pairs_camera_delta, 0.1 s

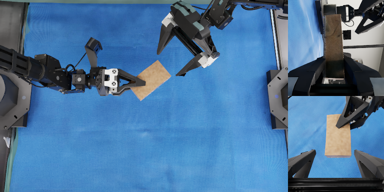R 65 -87 646, -58 62 53, -64 -75 17, 68. L -8 -33 692, 100 1 6, 6 -12 -99, 20. Camera 811, 0 -21 -98

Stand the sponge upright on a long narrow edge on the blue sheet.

R: position x=+22 y=-27 z=-33 rotation rx=+0.4 ry=-0.2 rz=-0.1 grip=+1 | L: position x=+1 y=-42 z=+16 rotation rx=+12.9 ry=-8.0 rz=-2.9 grip=-12
